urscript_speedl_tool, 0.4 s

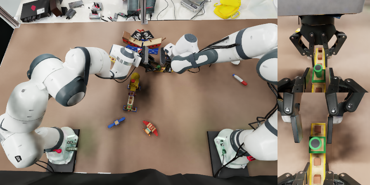R 159 927 492, -25 97 0, 4 1 100, 31. L 97 884 492, 84 54 -5, -6 0 -100, 42. Camera 946, -4 95 32, 100 4 0

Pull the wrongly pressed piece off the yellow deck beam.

speedl(in_tool([0.000, 0.000, 0.000, 0.00, 0.00, 0.00]), a=5) # right
rq_move(254) # right
speedl(in_tool([0.001, -0.002, 0.014, 0.00, 0.00, -0.02]), a=5) # left
rq_move(132) # left
